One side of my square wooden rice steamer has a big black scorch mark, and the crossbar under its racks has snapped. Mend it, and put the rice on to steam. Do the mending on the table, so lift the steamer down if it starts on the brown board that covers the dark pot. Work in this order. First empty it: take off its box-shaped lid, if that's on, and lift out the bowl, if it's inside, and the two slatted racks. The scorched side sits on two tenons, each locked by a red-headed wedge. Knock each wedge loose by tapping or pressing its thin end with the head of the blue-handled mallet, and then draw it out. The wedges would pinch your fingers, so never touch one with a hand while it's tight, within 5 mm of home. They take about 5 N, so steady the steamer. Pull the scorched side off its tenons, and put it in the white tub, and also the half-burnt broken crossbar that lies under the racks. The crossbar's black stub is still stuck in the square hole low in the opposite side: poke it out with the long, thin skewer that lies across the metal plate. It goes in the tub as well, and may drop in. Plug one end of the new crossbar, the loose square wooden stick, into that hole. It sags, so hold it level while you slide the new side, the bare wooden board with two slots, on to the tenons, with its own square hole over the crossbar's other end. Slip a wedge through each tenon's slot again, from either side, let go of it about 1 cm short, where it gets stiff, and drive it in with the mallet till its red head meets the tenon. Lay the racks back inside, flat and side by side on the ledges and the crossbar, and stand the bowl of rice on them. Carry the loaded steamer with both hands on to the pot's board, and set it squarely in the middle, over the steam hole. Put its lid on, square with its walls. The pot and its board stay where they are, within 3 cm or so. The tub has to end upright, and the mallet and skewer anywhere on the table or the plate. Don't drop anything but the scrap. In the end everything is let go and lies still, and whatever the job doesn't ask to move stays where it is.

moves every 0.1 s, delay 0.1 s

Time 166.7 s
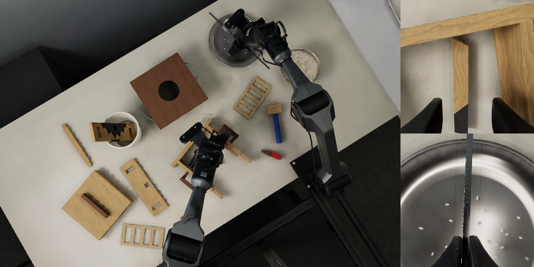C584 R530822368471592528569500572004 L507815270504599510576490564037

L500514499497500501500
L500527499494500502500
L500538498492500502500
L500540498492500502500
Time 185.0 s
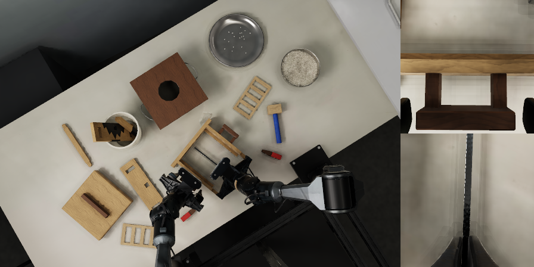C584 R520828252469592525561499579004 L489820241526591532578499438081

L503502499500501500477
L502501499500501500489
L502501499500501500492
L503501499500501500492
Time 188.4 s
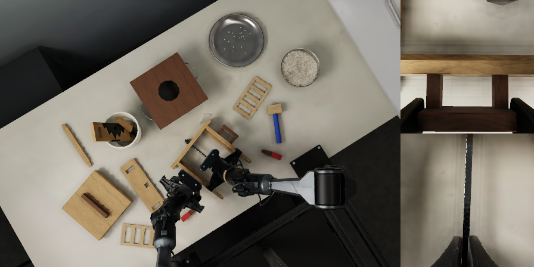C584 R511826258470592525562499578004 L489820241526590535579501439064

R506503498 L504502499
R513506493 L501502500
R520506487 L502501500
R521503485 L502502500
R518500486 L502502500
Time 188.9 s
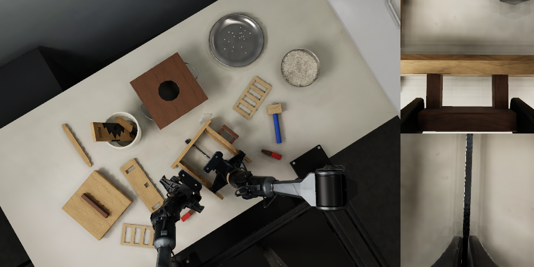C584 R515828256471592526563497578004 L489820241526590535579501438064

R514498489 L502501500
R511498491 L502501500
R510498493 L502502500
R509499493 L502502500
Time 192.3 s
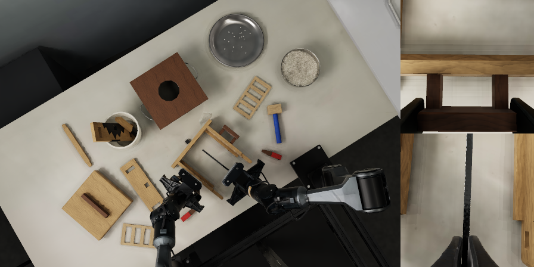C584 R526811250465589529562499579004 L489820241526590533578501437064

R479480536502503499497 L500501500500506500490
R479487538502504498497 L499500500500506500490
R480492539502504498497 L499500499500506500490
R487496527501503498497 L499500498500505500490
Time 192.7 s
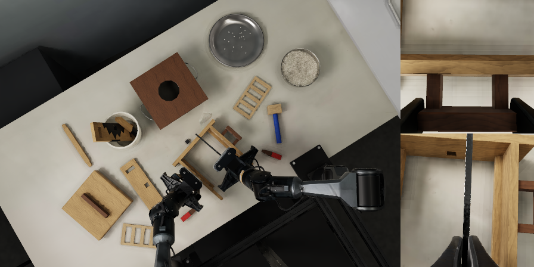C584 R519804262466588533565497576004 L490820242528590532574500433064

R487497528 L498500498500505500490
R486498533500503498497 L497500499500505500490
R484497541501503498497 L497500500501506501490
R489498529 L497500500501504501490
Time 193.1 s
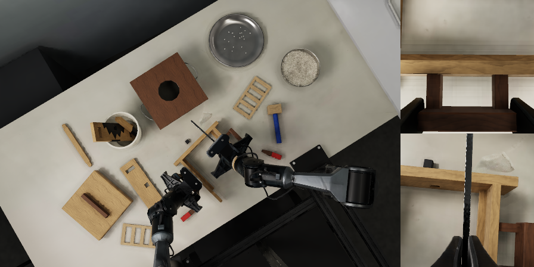C584 R515803272469589534567495574004 L490820242530591530571500429064

R491498530500502499497 L497500501501504501490
R491498535500503499497 L497500501501504501490
R490497543500503499497 L496500501501506501490
R493498530 L496500500501504501490
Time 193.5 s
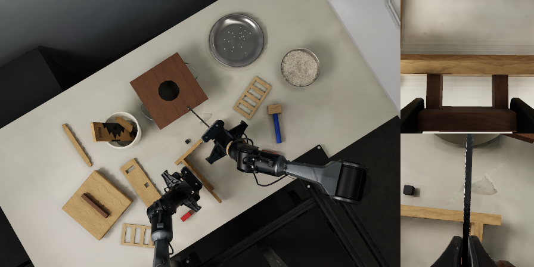C584 R512803283471589536569494572004 L490820242532590529568500426064

R495497531499501499497 L496499500501505501490
R496496535499502499497 L496499501501505501490
R496495543 L496499501501506501490
R497497531 L496499501501504501490
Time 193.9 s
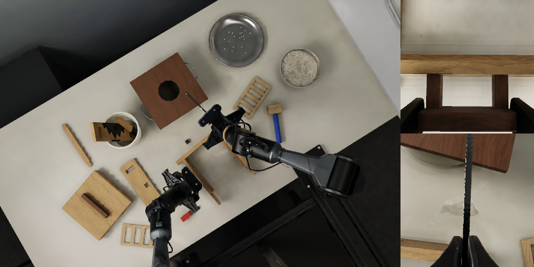C584 R510802294472589536570493571004 L490820242533590527564500423064

R499498531499501499497 L496499501
R500498536498502498497 L495499502
R500497544498502498497 L495499502
R501498532 L496499501
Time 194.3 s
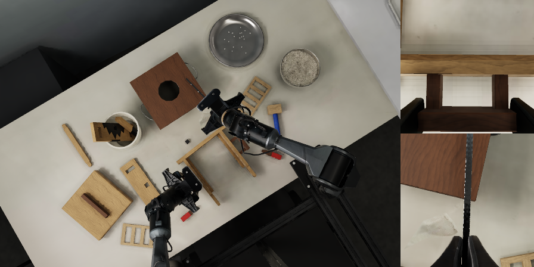C584 R510801305474590536572493569004 L490820242534590526562500421064

R502501531 L496499502
R503503535498500499497 L496499502
R504504543 L496499502
R503503531 L496499502
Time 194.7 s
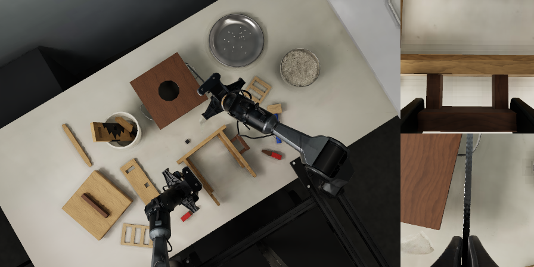C584 R511802316476591535572492569004 L490820242534590526561500421064

R504505531 L496499502501499501525
R505507534499500500497 L496499502501499501525
R507509542 L497498502501499500516
R506506531 L498497503501497499500
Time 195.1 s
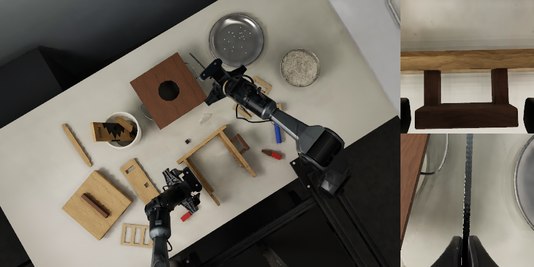C584 R513804326477591534572493569004 L489821241533591525559500419086

R507507530498500501497 L498496503501497499500
R507509533 L498496504501496499500
R509512540 L498496504501496499500
R507509529 L498496504502496499500
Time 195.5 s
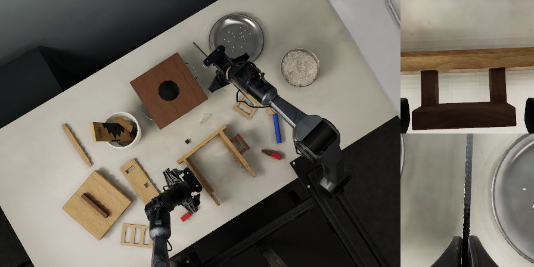C584 R515808337477592533572494569004 L490821241533591524558500419087

R508510529499499502497 L498495504502496499500
R509511532499498502497 L498495504502496499500
R511513539500497503497 L498495504501495499500
R509509529 L498495504501495499500
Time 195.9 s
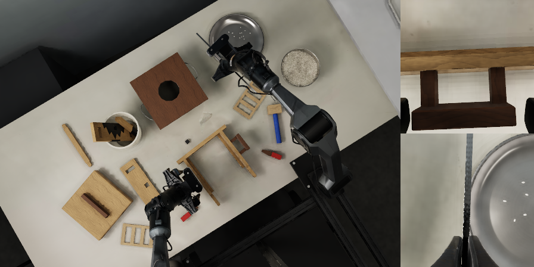C584 R519812346476592531571495570004 L489821241533591524557500418087

R511509529 L495489503501495499500
R511509533500499503497 L493482501502495499500
R514511538500498503497 L491476501502495499500
R513509528 L492478504503495499500
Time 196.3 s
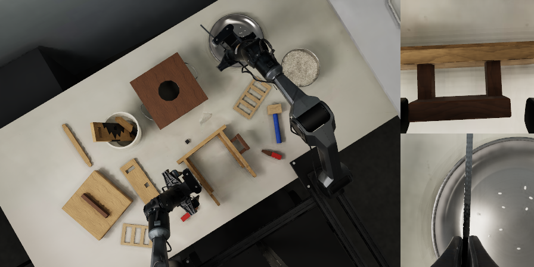C584 R522816356474592531570496571004 L489820239534591522557499418087

R513509524 L492477504503495499500
R511509521 L492477504503495499500
R510509521501499503497 L492476504504495499500
R510509520 L493478505504495499500
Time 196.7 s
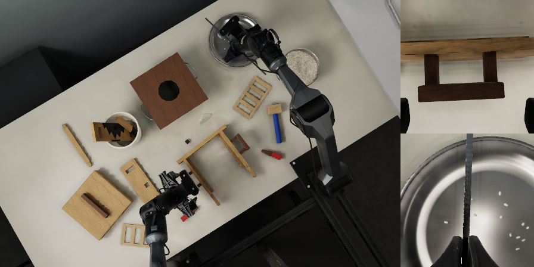C584 R527821363474592530569497572004 L487816238534591522557499418087

R509506518 L494480505503495499500
R504501514 L496484506503495499500
R501502510 L497487507503495499500
R500503508 L497488507504496499500
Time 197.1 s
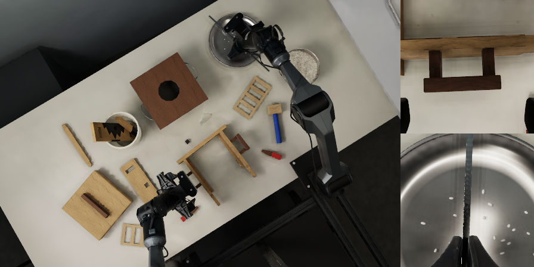C584 R530824366473592529569498572004 L486813238534591522558498418087

R499505507 L497489508504495500500
R500506507 L497489508504495500500
R500507507 L497489508504495500500
R501509506 L497489508504495499500
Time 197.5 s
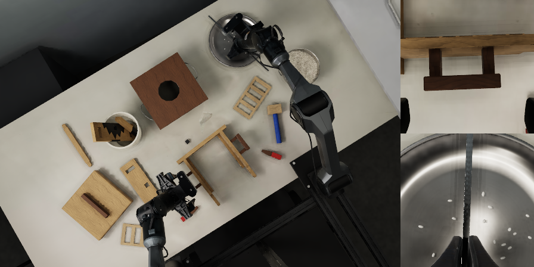C584 R529825367472592529569497573004 L485813237534591522558498418087

R501507505 L497489508504495499500
R501504505 L498489508504496499500
R501502505 L498489508504496499500
R501501505 L498489508504496499500
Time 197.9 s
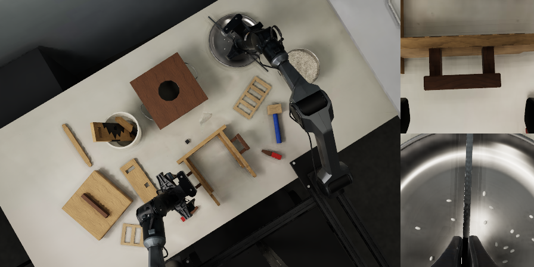C584 R529827367472592529569497573004 L485813237534591522558498418087

R501500505 L498489509504495499500
R501501505 L498489509504495499500
R501501505 L498489508504495499500
R501501505 L498489508504496499500
R501500505 L499489508504496499500
R501500505 L499489508504496499500
R501500505 L498489508504495499500
R501499504 L498489508504495499500
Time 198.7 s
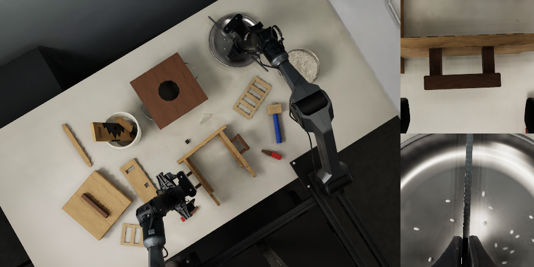C584 R529828367472591529569498572004 L485813237534591522558498418087

R501499504 L498489509504496499500
R501499504 L499489508504496499500
R501499504 L499489508504495499500
R501499504 L498490508504495499500
R501499504 L498490508504495499500
R501499504 L498490508504496500500
R501499504 L499490508504496499500
R500499503 L498490508504495499500
R500499502 L498490508504495500500
R499499502 L498490508504495499500
L498490508504495499500
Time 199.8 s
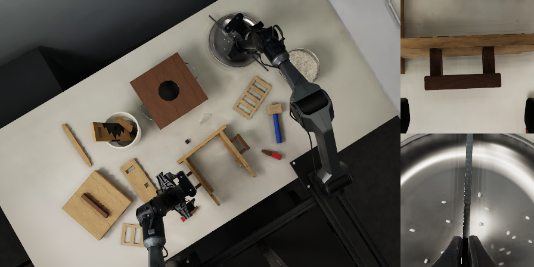C584 R530828368472591530569498572004 L485813238534591522558498418087

L498490508504495500500
R499498501 L498490508504495499500
R499498501 L498490508504495499500
R499498501 L498490508504496500500
R499498501500499500522 L495485514501488499460
R500498501500499500522 L492480520499480499460
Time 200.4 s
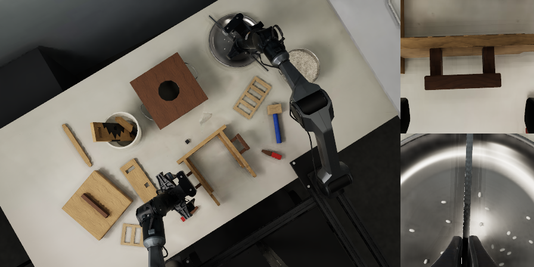C584 R530828368471591530569498572008 L485812238534592522559498419080

R500498501500500500515 L492480526497474499461
L494484527495472498480
L497490528495472498493
L499493530495472498500
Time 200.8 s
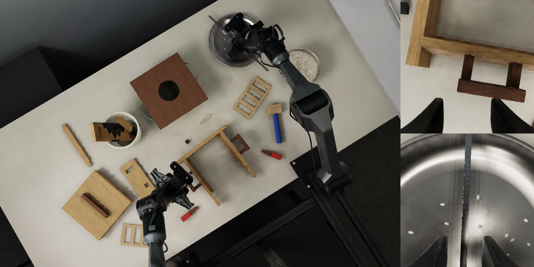C584 R530828369471591530569498572026 L483809244528593524576494435035

R501489498 L500495531496472498500
R503479496 L501495532496472498500
R504470495 L501494532497471499500
R504464496 L500493532497471499500
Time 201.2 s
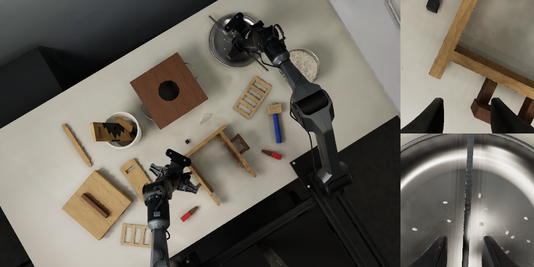C584 R530825368471591529569498573026 L483810251521595521590489458035

R504472497 L500492530497471499500
R503484498 L501492529497472498500
R503494499 L502494528498472499500
R503497499 L503495528498472499500
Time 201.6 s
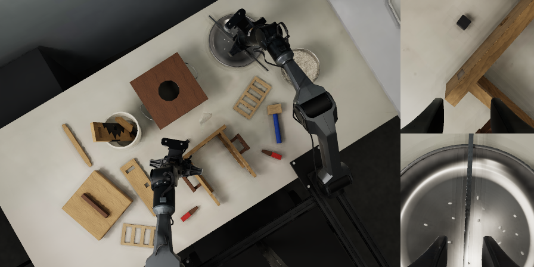C584 R530818367470591530569499573026 L483811260514597519598489486035

R502497499 L504495529498472499500
R502497500 L504495529498472499500
R502497500 L504495527499472499500
R502497500 L504495526499471499500
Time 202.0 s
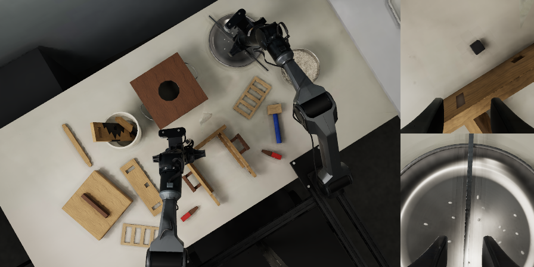C584 R530818367470591530569499573026 L484813267507599515599491514035

R502498499 L505496524499472500500
R503498499 L505497522500475500500
R502498499 L505497517501480500500
R502498499 L505497514502484499500
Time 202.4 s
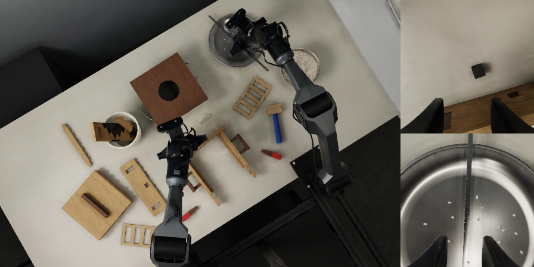C584 R530818367471591530569499573026 L485815273501599511592495539035

R502498499 L505496512502486499500
R502498499 L505496512502487499500
R502498499 L506496511502488499500
R502498499 L506496511502488499500
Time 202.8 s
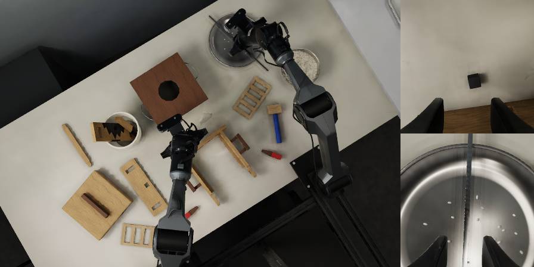C584 R530818367471591530569499573026 L486817275498600509586497551035

R501498499 L506496511503489499500
L504493510504492499500
L503492508504495499500
L503490508504496499500
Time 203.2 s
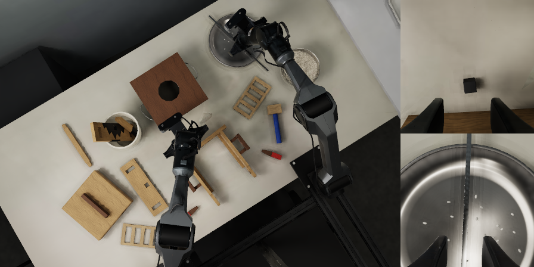C584 R530817367471591530569498572026 L487819276497600507582499557035

L503490508504496499500
L503490507504496499500
L503490507504497498500
L503490507505497498500
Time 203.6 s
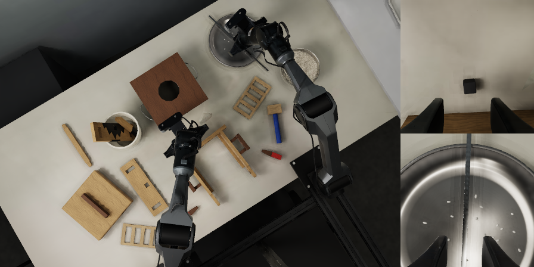C584 R530817367471591530569498572026 L487819277496600507582499557035

L502489507505497498500
L502490507505497498500
L502490506504497498500
L502490506504497498500
L502490506504497498500
L502490507505497498500
L502505508503493499500
L501520507500489499500
L500531507498487499500
L501527508500490499500
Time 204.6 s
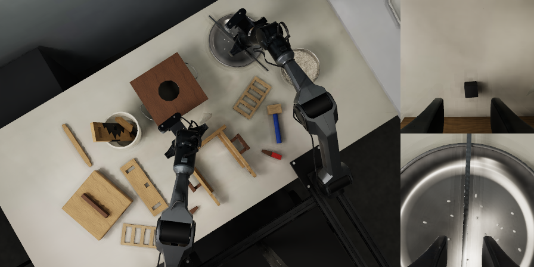C584 R530817367471591530569498572026 L487824276496600504579501562035

L501517509503494499500
L501507509504497499500
L501504507504497499500
L501504505503498499491
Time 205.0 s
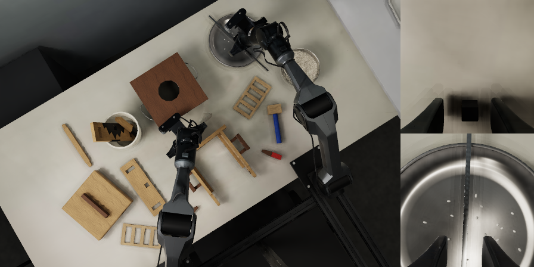C584 R530817367471591530569498572026 L487831277496600502576502565035

L501503504503498499491
L501501504503498499476
L501499504503497499480
L501498504502497499492
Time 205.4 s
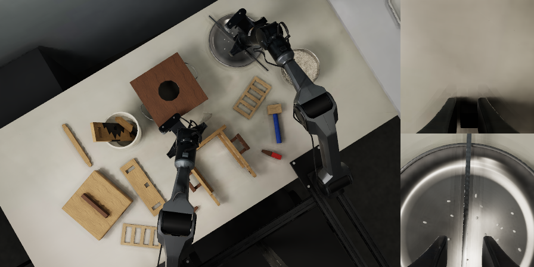C584 R530817367471591530569498572026 L487832277496600503576501565013

L500498504502498500500
L501498504502498500500
L501498504502498499500
L500491502503497499490
L500484500504498499490
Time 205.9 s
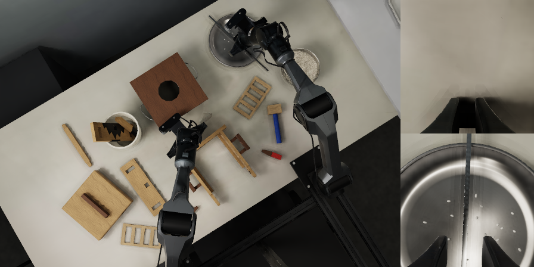C584 R530817367471591530569498572026 L487832277496600503576501565011

L500470500506498499490
L500456502508498499490
L500463503508498499490
L500477502505498499490
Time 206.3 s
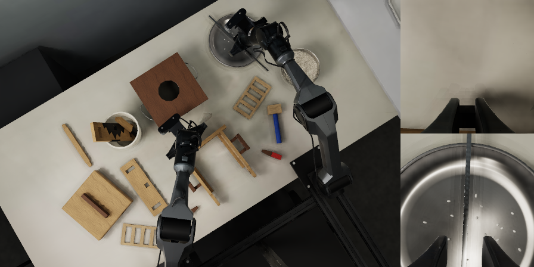C584 R530817367471591530569498572026 L487825277496600507576498565011

L500489502503498499490
L499493501502498500490
L499493501502498500490
L500493501502498499490
L500493501502497499490
L500493501502498499490
L500493501502498499490
L500493502502497499490
L500493502502497499490
L500493502502498499490
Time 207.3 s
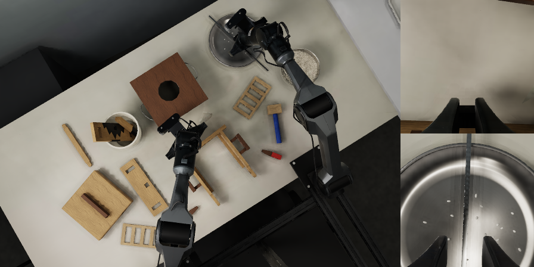C584 R530817367471591530569498572026 L487823277496600509576497565011

L500493502503497499490
L500493502503498499490
L488477502505501499490
L475461503507505499490
L465449503510508499490
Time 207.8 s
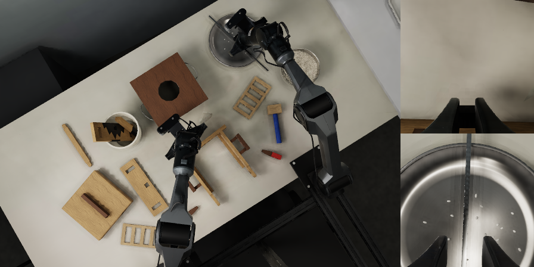C584 R530817367471591530569498572026 L486821277496599509577497564011

L461445502511509498490
L460447504512510499490
L459451506512511500490
L460458511512509501490
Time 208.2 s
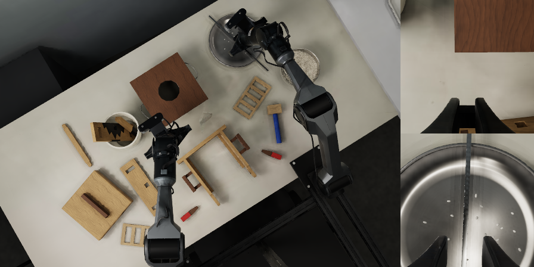C584 R530817367471591530569498572026 L472806277498598518584492553011

L461463514512508502490
L466469514511507502490
L466472514510506504490
L466475513509505505490
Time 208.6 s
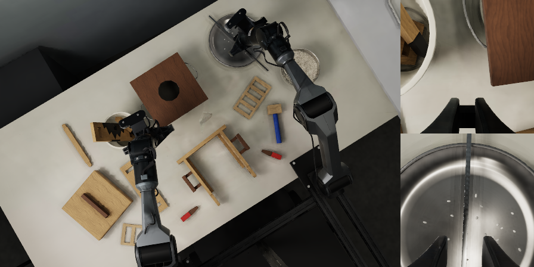C584 R530817367471591530569498572026 L459798280498596526590490543011

L468478512509504505490
L477485509507502504490
L479490509506501504490
L480492510507501505490
